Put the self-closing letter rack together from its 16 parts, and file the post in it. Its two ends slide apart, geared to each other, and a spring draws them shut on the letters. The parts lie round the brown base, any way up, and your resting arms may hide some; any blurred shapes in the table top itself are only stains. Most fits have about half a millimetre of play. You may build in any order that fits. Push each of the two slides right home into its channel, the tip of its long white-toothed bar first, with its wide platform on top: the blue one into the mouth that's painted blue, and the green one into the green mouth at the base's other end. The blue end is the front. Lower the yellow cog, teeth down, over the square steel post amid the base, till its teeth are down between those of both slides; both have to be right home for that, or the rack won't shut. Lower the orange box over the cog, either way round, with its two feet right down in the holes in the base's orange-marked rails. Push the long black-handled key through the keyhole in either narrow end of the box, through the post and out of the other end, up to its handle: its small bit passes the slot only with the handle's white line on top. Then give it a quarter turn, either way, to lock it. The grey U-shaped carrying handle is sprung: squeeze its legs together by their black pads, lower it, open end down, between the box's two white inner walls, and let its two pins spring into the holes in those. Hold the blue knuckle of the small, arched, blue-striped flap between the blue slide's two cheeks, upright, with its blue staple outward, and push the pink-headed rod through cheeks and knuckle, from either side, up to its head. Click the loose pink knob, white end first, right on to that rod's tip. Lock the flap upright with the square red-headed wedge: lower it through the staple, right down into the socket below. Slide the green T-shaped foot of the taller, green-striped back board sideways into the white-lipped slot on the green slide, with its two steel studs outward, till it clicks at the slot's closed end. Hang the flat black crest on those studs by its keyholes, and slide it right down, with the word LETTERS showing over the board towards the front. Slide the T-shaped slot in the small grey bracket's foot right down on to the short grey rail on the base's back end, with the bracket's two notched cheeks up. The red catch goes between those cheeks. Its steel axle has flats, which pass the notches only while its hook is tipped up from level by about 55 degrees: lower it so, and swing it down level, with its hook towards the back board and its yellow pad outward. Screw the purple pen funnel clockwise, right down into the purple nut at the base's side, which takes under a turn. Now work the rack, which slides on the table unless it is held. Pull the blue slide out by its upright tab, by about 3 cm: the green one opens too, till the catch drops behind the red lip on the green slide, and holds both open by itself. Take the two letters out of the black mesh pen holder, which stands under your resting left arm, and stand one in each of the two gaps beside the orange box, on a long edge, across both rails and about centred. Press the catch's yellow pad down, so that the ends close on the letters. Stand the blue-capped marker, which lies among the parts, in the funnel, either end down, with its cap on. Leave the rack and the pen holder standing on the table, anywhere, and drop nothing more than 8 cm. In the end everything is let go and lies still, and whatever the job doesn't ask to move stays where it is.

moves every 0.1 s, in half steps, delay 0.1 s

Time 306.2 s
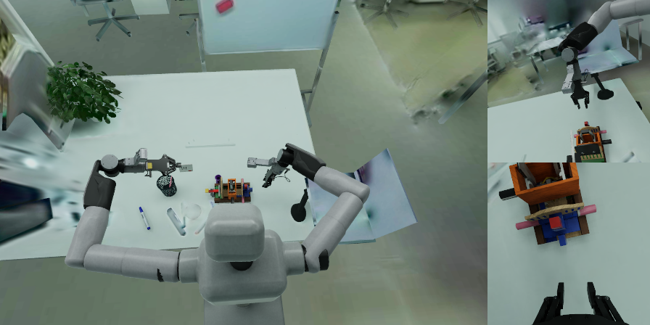C559 R528813405470596500519506598031e602726351 L438749394591538519508529405003e375726300

L575508494521542529498e519448570
L573512491520542533498
L571516491521540535498
L571520491523540534498
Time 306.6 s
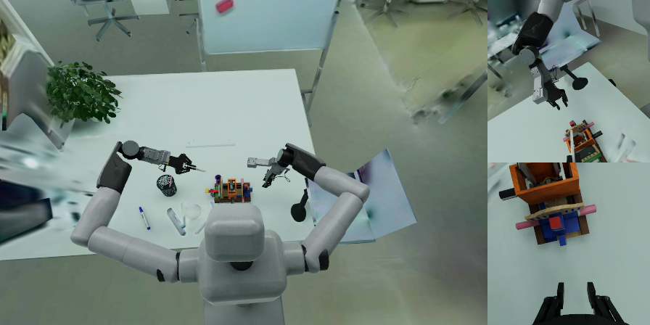C559 R528813405470596500519506598031e602726351 L455753392582558497468540414003e380717316

L575526490525540534498
L572532489523538534498
L572536489525536534498
L572538489526536535498
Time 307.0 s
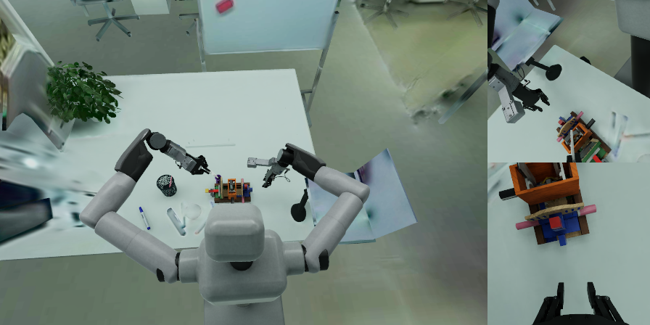C559 R528813405470596500519506598031e602726351 L469760391562577489437542434003e388710328

L572544487526534535498e554444549
L571548489527532535498e561438546
L556556490528530537498
L556556490527528533498
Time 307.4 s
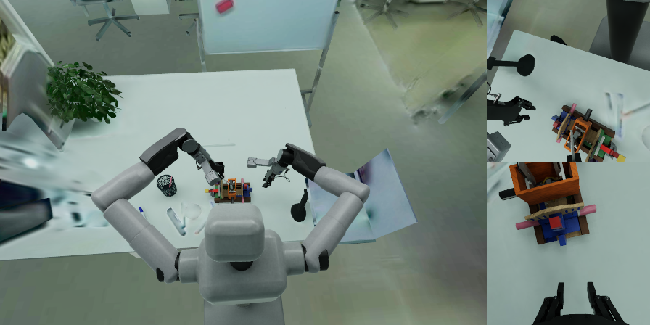C559 R528813405470596500519506598031e602726351 L481769390541591493417534456003e397703337

L550556490524526530498
L543554491522522526498e563466533
L538558493522520524498e563468528
L530560494522520524498
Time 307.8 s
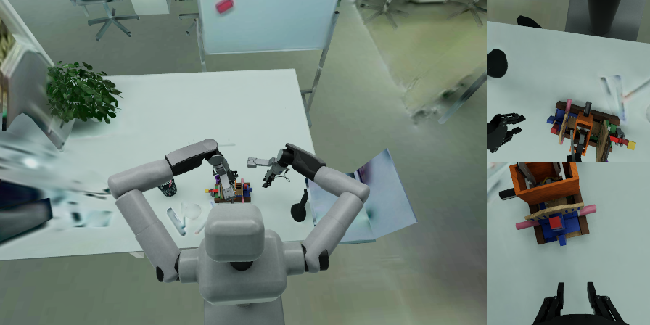C559 R528813405470596500519506598031e602726351 L490781389521598505406522475003e409698344

L527566492519518523498
L527572492519516523498
L521572493518514519498
L514566491514512514498
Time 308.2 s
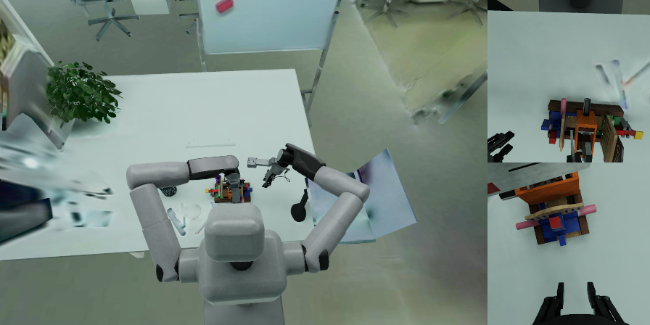C559 R528813405470596500519506598031e602726351 L496796389505598520401507490003e422697350

L506550494508508510498
L504538494505506507498
L504528499506504504498
L502524499506504504498
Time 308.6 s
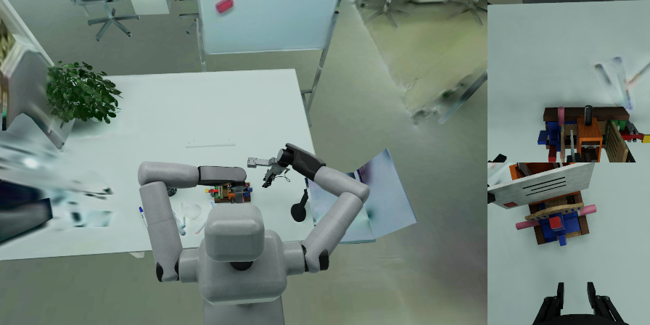C559 R528813405470596500519506598031e602726351 L496804388501597524400502494003e427699353

L502514499
L502506499
hold
hold
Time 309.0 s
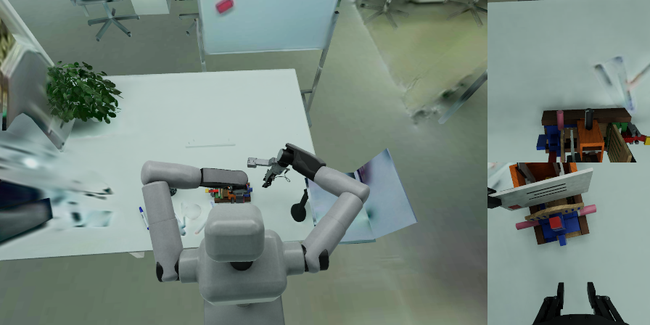C559 R528813405470596500519506598031e602726351 L497807388500596526400501496003e429700354

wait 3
L500506500
L499510503
L499514503
L500510500
L499510498
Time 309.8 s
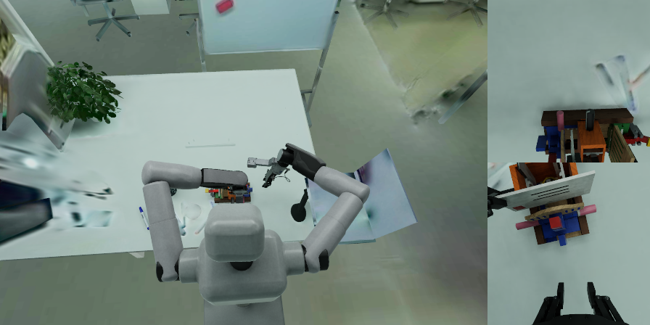C559 R528813405470596500519506598031e602726351 L497809388500596526400501496003e430701355

L500512500
L500516500
L500516500
L499516498
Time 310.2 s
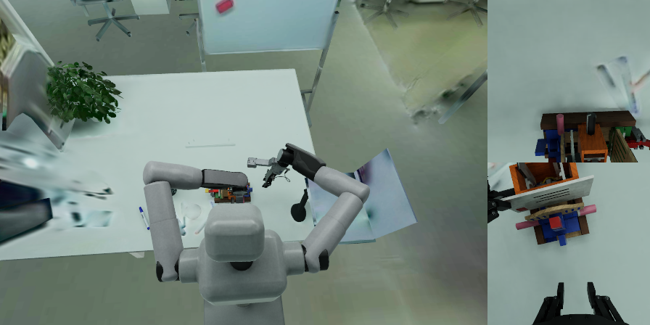C559 R528813405470596500519506598031e602726351 L497811388500596527400501496003e430702355

L499514498
L500514500
L500514500e497518503
L500516500e495520504
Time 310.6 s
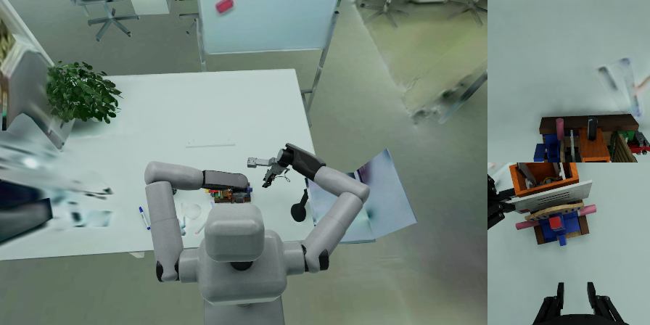C559 R528813405470596500519506598031e602726351 L497814389499596527400500497003e431705356

L499516498
L500512500
L500510500
L500510500
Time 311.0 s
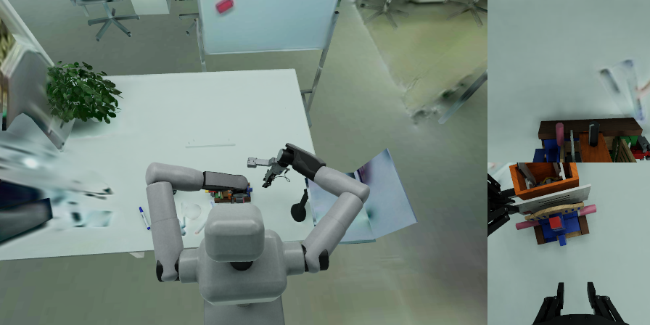C559 R528813405470596500519506598031e602726351 L497817388500596526400501496003e431707357

L500510500
L499508498
L500500500
hold
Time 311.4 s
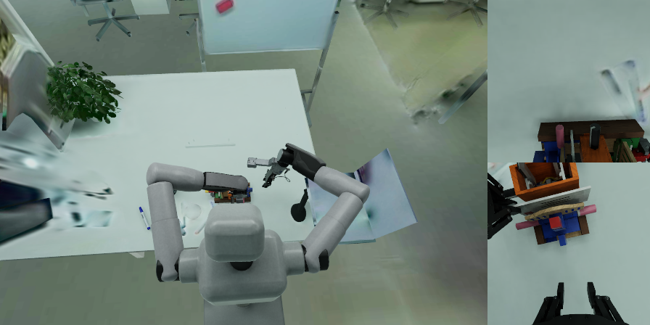C559 R528813405470596500519506598031e602726351 L497818388500596527400501496003e431708357

L500498500
L499496498
hold
L499498498500500500524
L498498501500500500524
L498498501500500500518
hold
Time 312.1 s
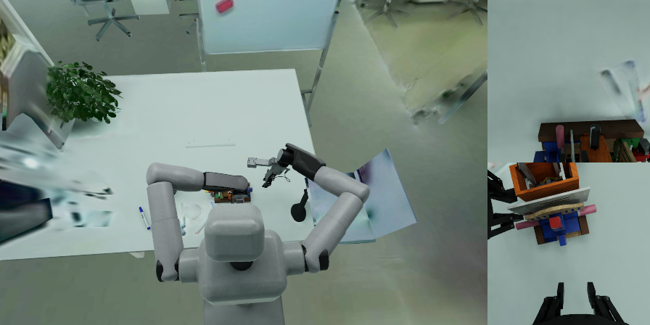C559 R528813405470596500519506598031e602726351 L497817388500596527400501496025e431707357

hold
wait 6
L501490497
L500478494
L501460491501498497500
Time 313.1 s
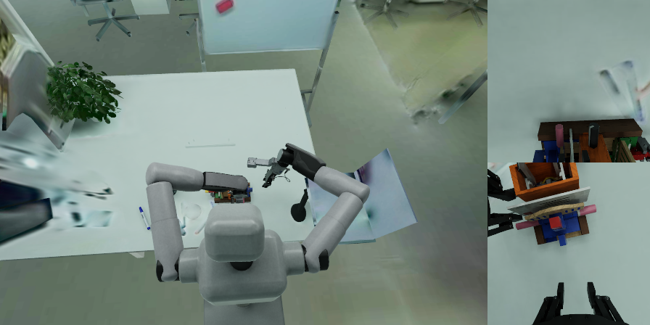C559 R528813405470596500519506598031e602726351 L497815388500596526400501496025e429706356

L500448489
L495450493502488489500
L490456497503480480500
L475460496504470469500
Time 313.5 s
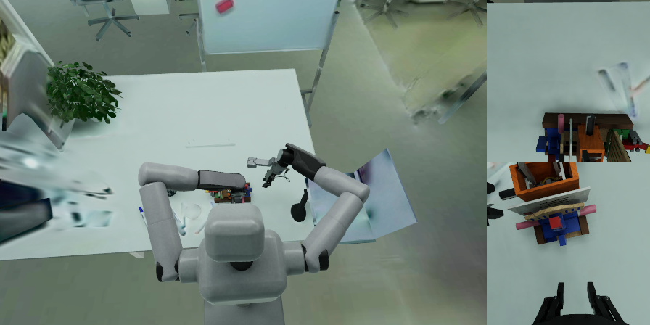C559 R528813405470596500519506598031e602726351 L495806386505596528401508488025e421702352

L465460498506464464500
L448466498505462462500
L444472497505462460500
L438480499503460461500
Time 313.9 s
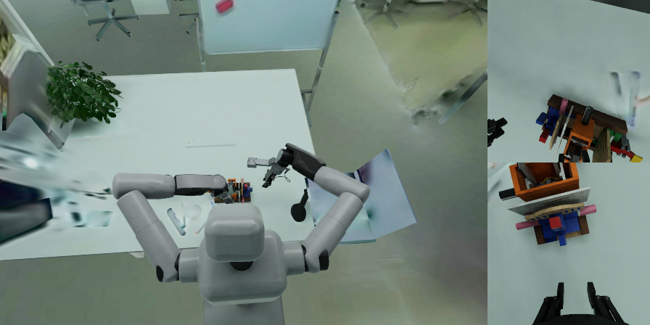C559 R528813405470596500519506598031e602726351 L487798386523591536414536464025e401705340

L440484498503462463500
L435490498503462463500
L434492499503462463500e422556390
L430494500503460461500
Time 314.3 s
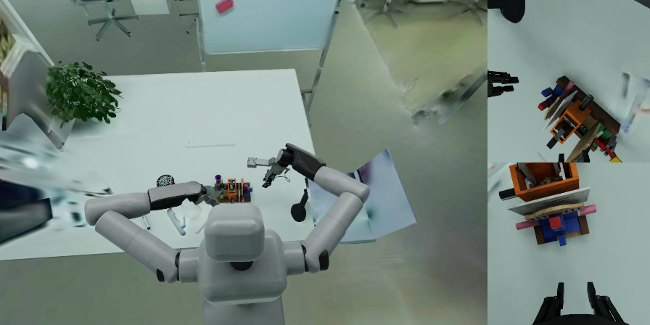C559 R528813405470596500519506598031e602726351 L475795387536581547439558446025e383713320

L428496501503460461500
L423500500503460461500
L423502500502458459500
L422504501502458459500
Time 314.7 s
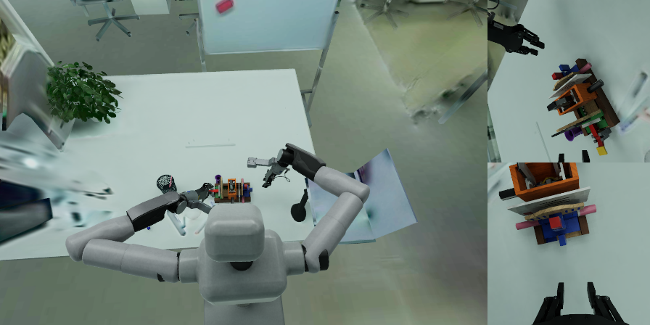C559 R528813405470596500519506598031e602726351 L460792388543567561476573436025e375722298

L422506503503458461500
L420510503503458461500
L422512503503460461500
L421514505501460461500
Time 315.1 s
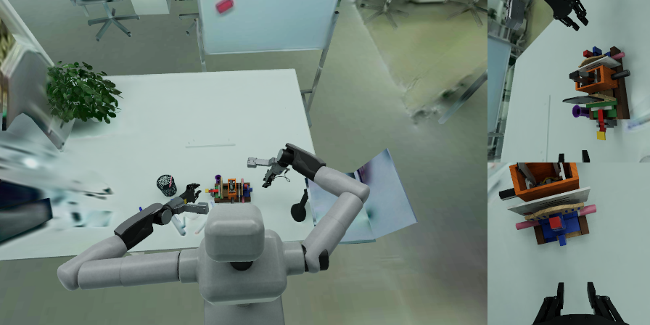C559 R528813405470596500519506598031e602726351 L448792389542553574513577437025e374725282

L421516505501460461500
L424518506503460463500
L425520506503460463500e498490507
L428524507501460461500e497490522
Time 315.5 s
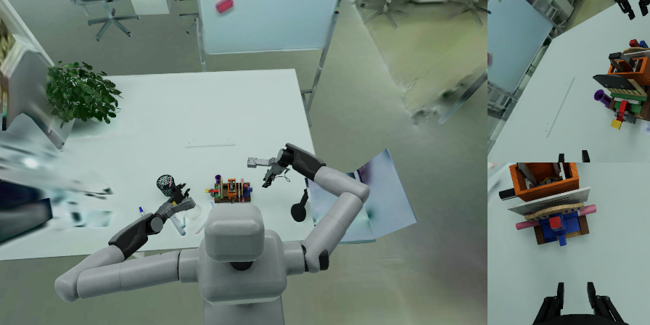C559 R528813405470596500519506598031e602726351 L430792392530537588557567453025e375726277

L434530507499462462500
L443530508502464465500
L448530510503466467500
L459532511502470470500
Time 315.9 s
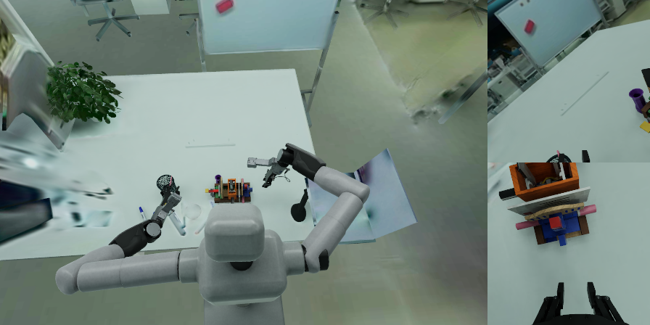C559 R528813405470596500519506598031e602726351 L417797395513528595584548474025e374726283

L466530512502474471500
L479528512500480477500
L483528512500482481500
L491524512501486485500
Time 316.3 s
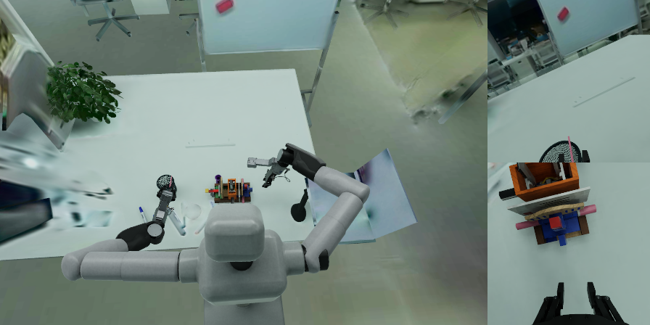C559 R528813405470596500519506598031e602726351 L411800397502525597594534489025e374727291

L496522508500488489500
L498518505499492492500e503518514
L502514506500496494500e502516506
L500512500
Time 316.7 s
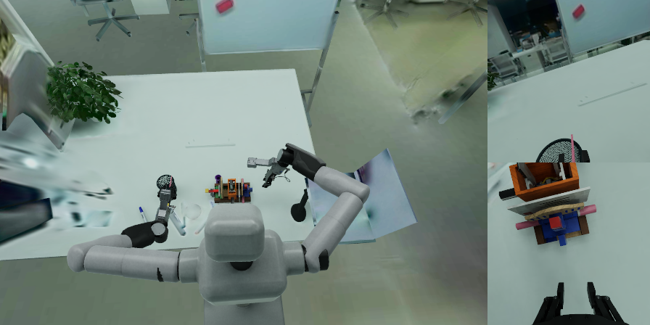C559 R528813405470596500519506598031e602726351 L409803399496524597597525497025e374730297

L501508497
hold
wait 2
L498512513
L498518524
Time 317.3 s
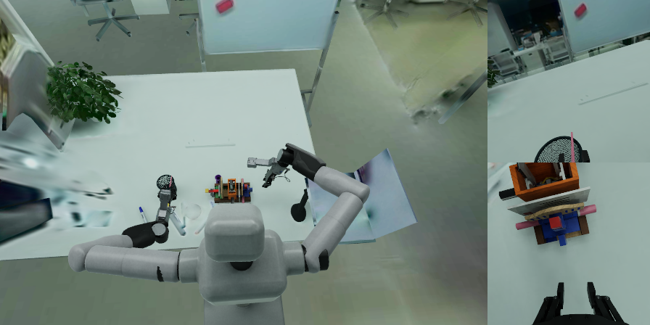C559 R528813405470596500519506598031e602726351 L409805400496525597597525498025e375731298

L500516523
L500512519
L500510517
L501508515
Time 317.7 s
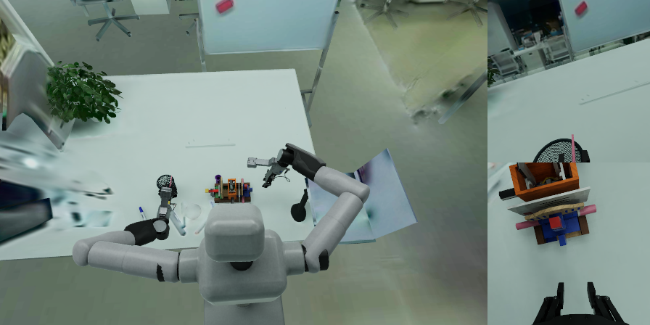C559 R528813405470596500519506598031e602726351 L409807404496525597597525498025e376733302

L500508513
L500506513
L501506515
L501504515
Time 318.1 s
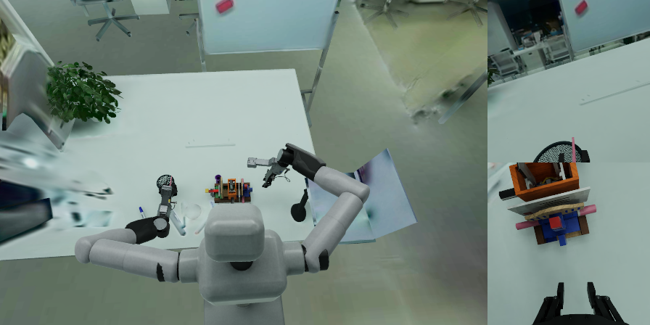C559 R528813405470596500519506598031e602726351 L409809407496525597597525498025e376734304

L503502509
L501500504
L501500502500500500475
L500500500500500500475
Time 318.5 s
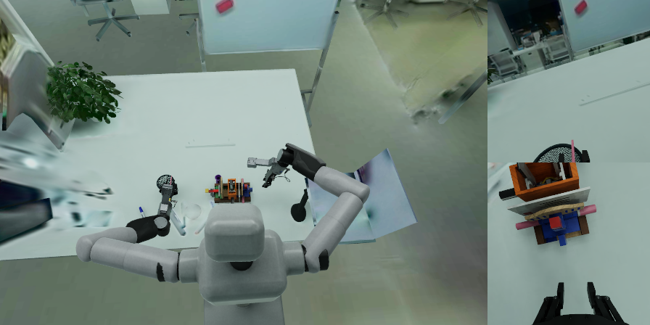C559 R528813405470596500519506598031e602726351 L409809408496525597597525497020e377734305

L500500500500500500486
hold
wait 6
L503488501
L504476501
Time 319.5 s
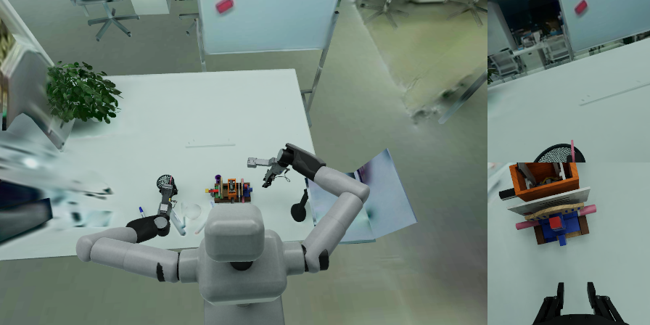C559 R528813405470596500519506598031e602726351 L409809408496525597597525497003e376734305

L506460500
L506450500
L508442499
L508438499
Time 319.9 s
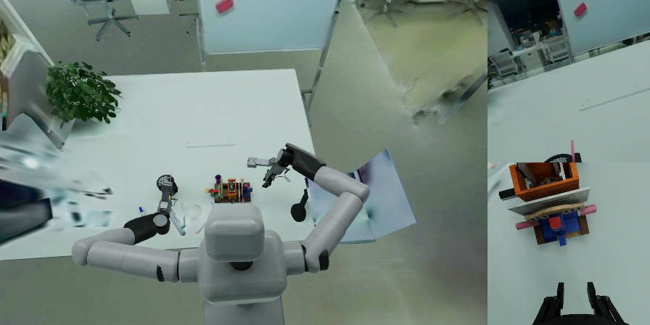C559 R528813405470596500519506598031e602726351 L411801408496525597597525497003e375731301

L509436501
L509436501
L508436499
L508438499
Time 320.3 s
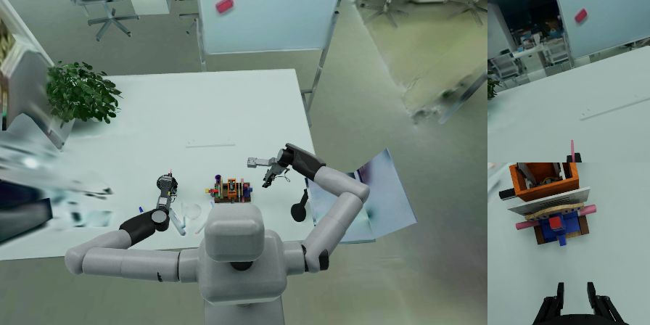C559 R528813405470596500519506598031e602726351 L413789408496525597597525497003e374728294

L508434499503504501498
L508430499504510501498
L510416498507520502498
L514404497508530505498
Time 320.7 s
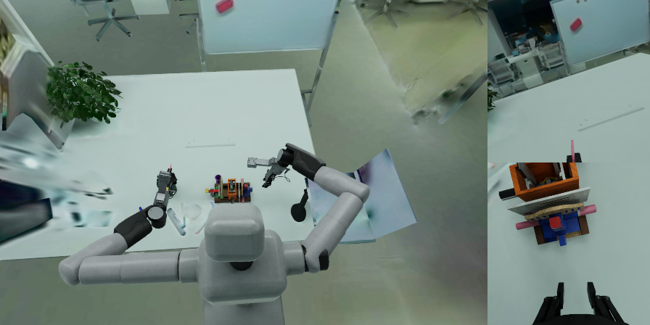C559 R528813405470596500519506598031e602726351 L416777407503524597596526491003e374725285

L515406495510538509498
L518414491510540511498
L522428490510544516498
L530436489511548517498e503490486
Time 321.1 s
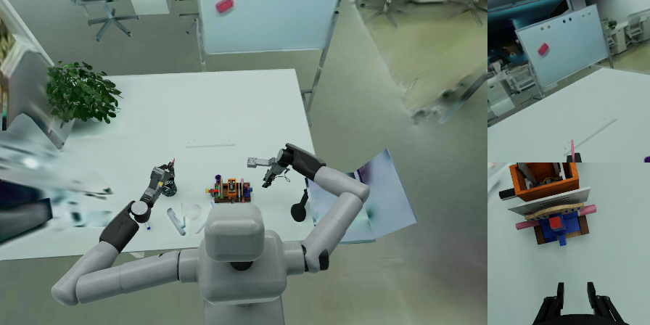C559 R528813405470596500519506598031e602726351 L424758405535520591585534460003e375724272

L533450490511548517498e498490507
L538468488509548520498
L543478489508548523498
L543480489509548524498
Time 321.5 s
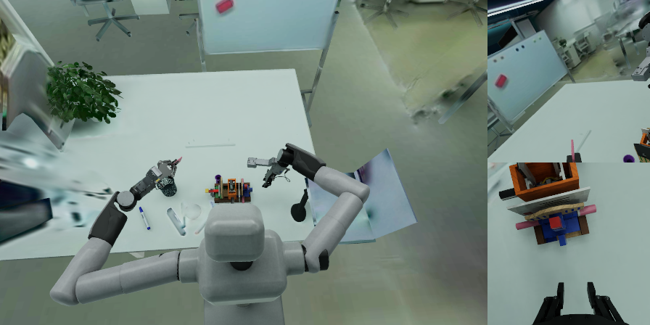C559 R528813405470596500519506598031e602726351 L433751402564522574559548435003e375723275

L545484488510548526498
L545490490510548528498
L547498489511546530498
L547504489511544530498
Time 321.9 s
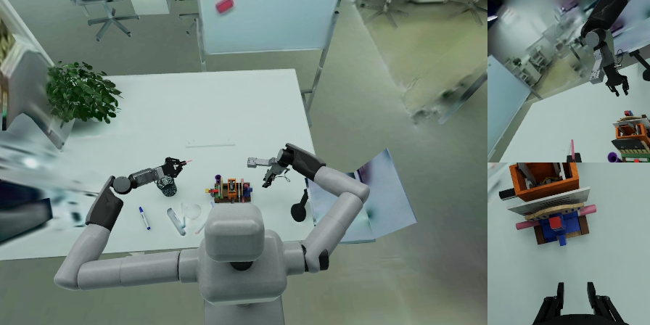C559 R528813405470596500519506598031e602726351 L443750398580533550522561424003e374724286

L549510489512544532498
L549514489512544534498
L551518488511542536498
L549524489512540538498
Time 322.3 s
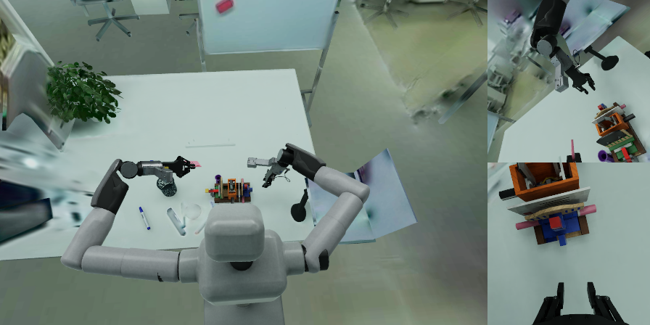C559 R528813405470596500519506598031e602726351 L451753395582549529487567427003e375723298

L551528488514538538498
L548534487514538539498
L550540484515538541498
L550544486515536541498
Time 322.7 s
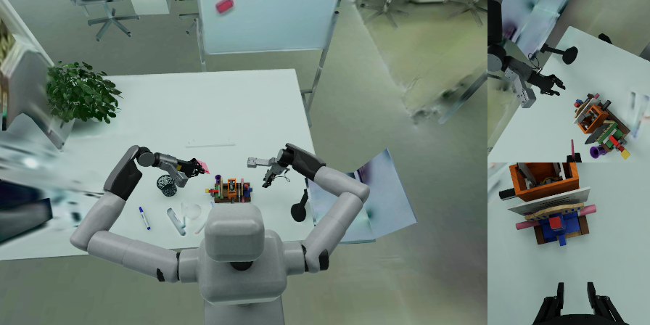C559 R528813405470596500519506598031e602726351 L462761392568572512444562444003e379721314

L550552484516534543498
L548560485516532545498
L543566484516528543498
L541568483517526541498
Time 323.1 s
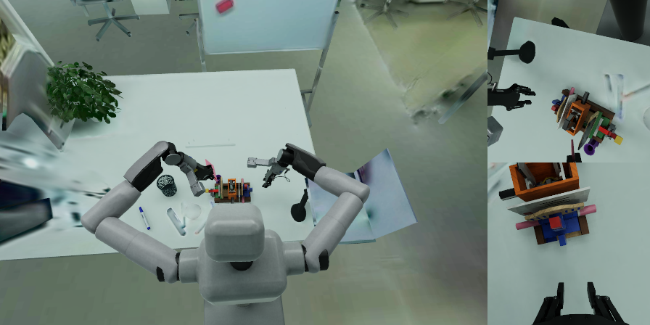C559 R528813405470596500519506598031e602726351 L469772390547588509420547463003e384719325

L535570485516524537498
L531568485515522535498e541474549
L525568487512516532498e542472544
L520566491513514529498
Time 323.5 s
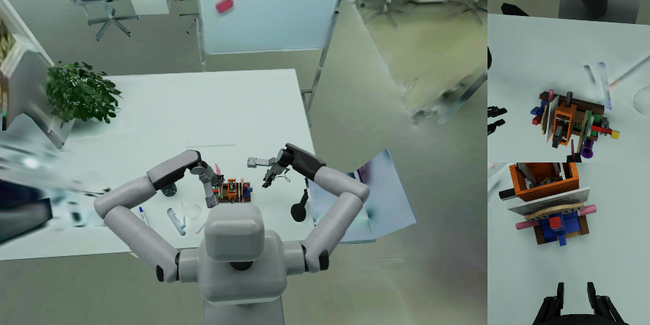C559 R528813405470596500519506598031e602726351 L475786389524596514406527481003e392716335

L516568492511514524498
L513570489508512523498
L509568490507510521498e545486535
L509566490509510518498e546480532
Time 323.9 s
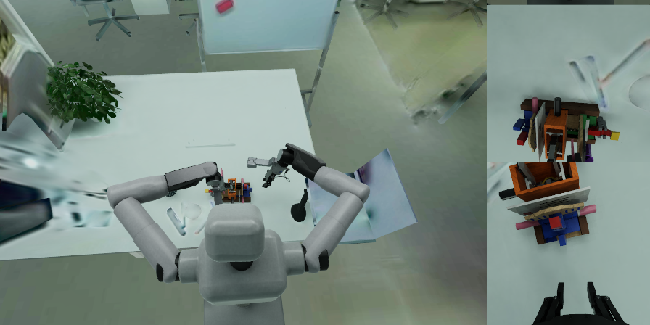C559 R528813405470596500519506598031e602726351 L478799388509597521401511490003e400716343

L501550497507506514498
L501540496503504509498
L499532498503504508498
L501528496502504506498e524488513
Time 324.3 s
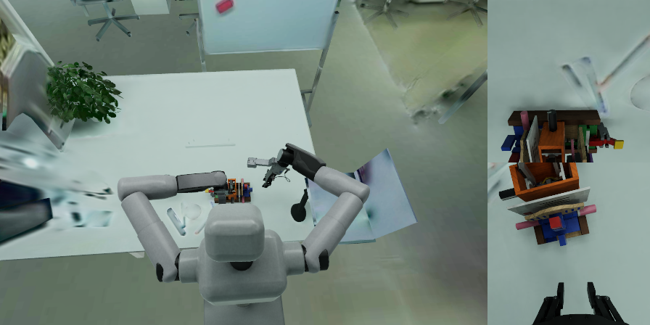C559 R528813405470596500519506598031e602726351 L479809388501597526400502495003e406714348

L501516497e518484508
L496504501
hold
hold
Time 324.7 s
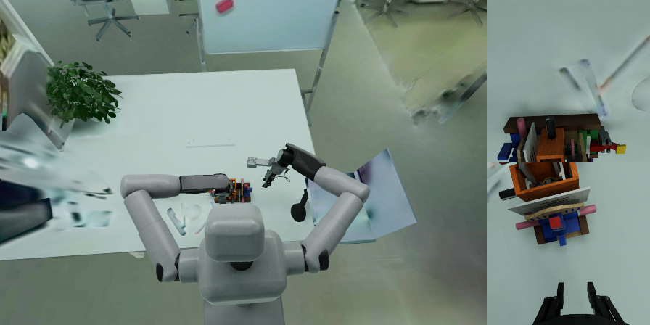C559 R528813405470596500519506598031e602726351 L479811387499596527400500496003e409713349

hold
L501506502
L501512502
L500516500
L501518497
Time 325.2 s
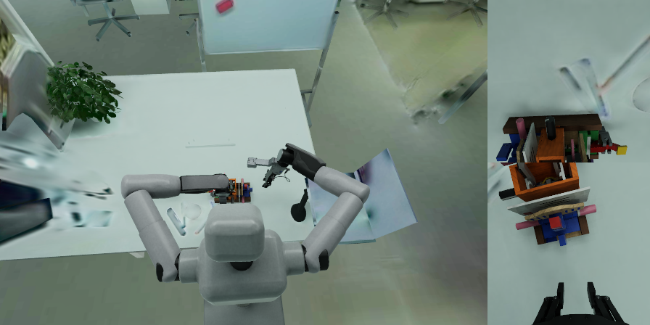C559 R528813405470596500519506598031e602726351 L479813388499596527400500496003e409713349

L502514499e512490504
L499514498e512488504
L497512503
L498514501
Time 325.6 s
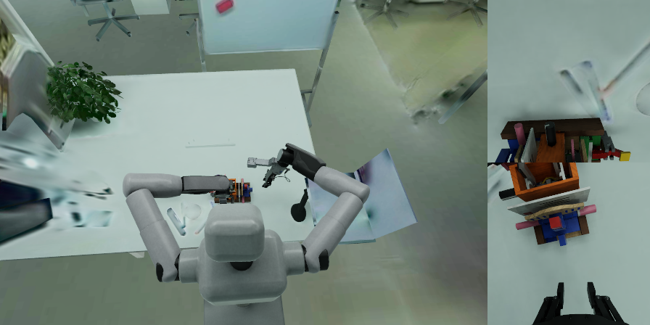C559 R528813405470596500519506598031e602726351 L479815387500596527400501496003e411712350

L500516500
L501518497
L501514497
L501514497
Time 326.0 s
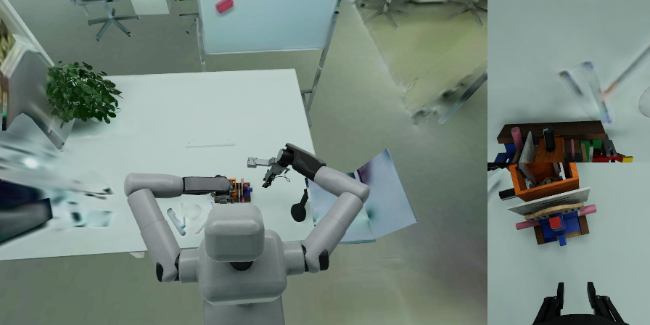C559 R528813405470596500519506598031e602726351 L479818387499596527400500496003e411714351

L500516500
L499518498
L499516498
L499514498
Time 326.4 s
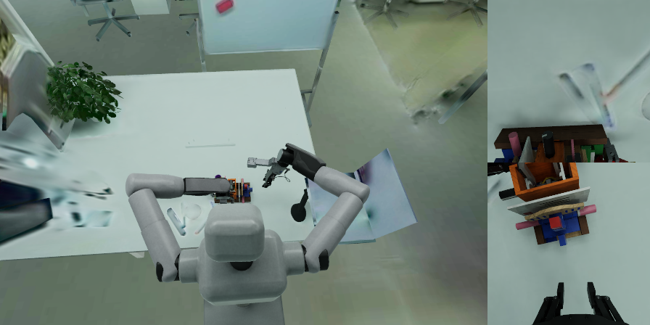C559 R528813405470596500519506598031e602726351 L479821388499596527400500496003e412715351

L500512500
L502510499
L501510497
L501506497
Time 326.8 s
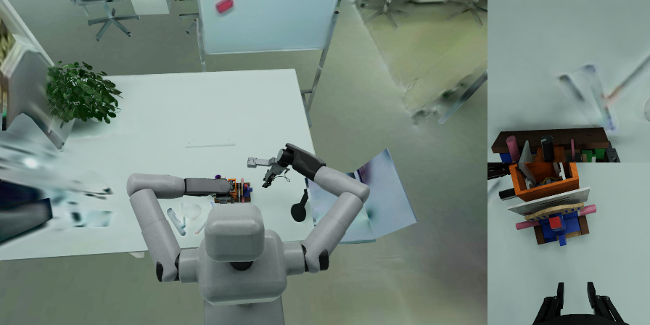C559 R528813405470596500519506598031e602726351 L479822388499596527400500496003e412716352

L500500500
hold
L500498500
hold
L500500500500500500524
